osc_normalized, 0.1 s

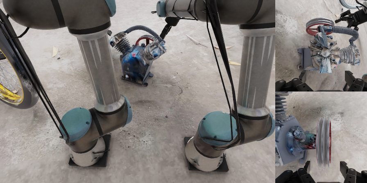R 643 -87 185, -4 40 -92, 93 -31 -18, 71. L 513 215 265, -4 -73 -68, -33 -63 70, 88. Camera -338 5 751, 69 4 -72, 4 -100 -2

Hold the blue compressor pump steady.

[-0.002, 0.007, -0.016, 0.000, 0.000, 0.000, -0.60, 0.000, -0.006, -0.006, 0.000, 0.000, 0.000, -1.00]
